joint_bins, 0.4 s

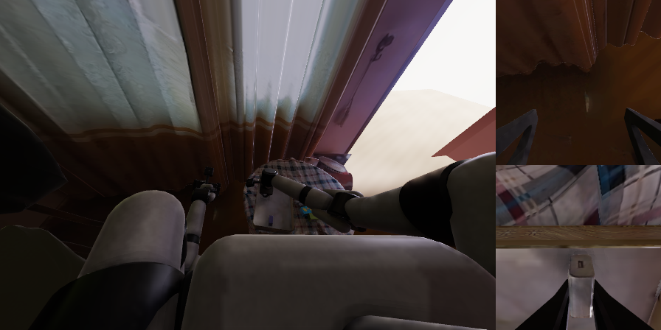R joints -21 7 -50 -72 -47 51 -66, 495 -39 42, -1 0 -100, 99 -15 -1, 21. L joints 17 16 2 -109 -4 42 -3, 529 283 78, 71 14 -69, -3 -97 -22, 89. Torso joints 508. Base. Camera 65 61 722, 70 0 -72, 0 -100 0

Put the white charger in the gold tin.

130 122 131 137 126 125 131 47 128 128 128 128 128 128 128 254 128 128 128 128
